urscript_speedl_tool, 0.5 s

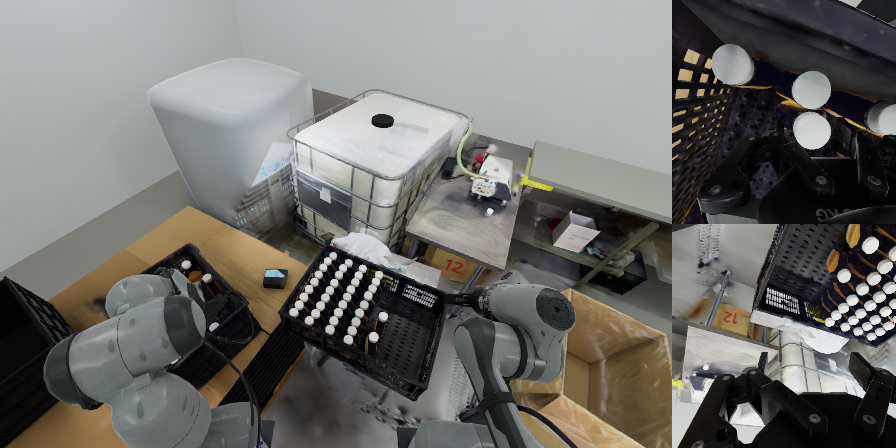R 395 730 378, 0 87 50, -100 -2 5, 87. L -448 1069 418, 19 98 -8, -38 0 -93, 60. Camera 1228, 2 73 68, 100 -3 0

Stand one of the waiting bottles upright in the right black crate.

speedl(in_tool([0.000, 0.000, 0.000, 0.00, 0.00, 0.00]), a=5) # right
rq_move(1) # right
speedl(in_tool([-0.002, -0.001, 0.004, -0.01, 0.00, 0.01]), a=5) # left
rq_move(239) # left
